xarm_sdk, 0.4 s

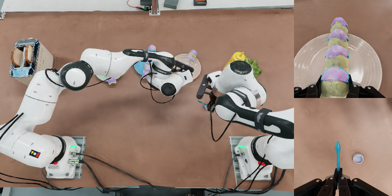R 210 -276 153, -11 1 -99, 89 -44 -10, 4. L 469 -171 34, 62 -34 -71, -48 -88 0, 48. Camera -42 33 1046, 32 2 -95, 0 -100 -2
right.set_servo_cartesian([209.7, -276.1, 152.7, -174.1, 2.0, 64.3])
right.set_gripper_position(41)
left.set_servo_cartesian([468.7, -170.8, 33.7, 179.8, -45.1, -28.6])
left.set_gripper_position(458)

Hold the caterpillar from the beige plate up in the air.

right.set_servo_cartesian([209.9, -275.4, 151.7, -172.4, 3.3, 57.3])
right.set_gripper_position(1)
left.set_servo_cartesian([468.1, -169.6, 46.6, 179.9, -44.8, -28.6])
left.set_gripper_position(849)
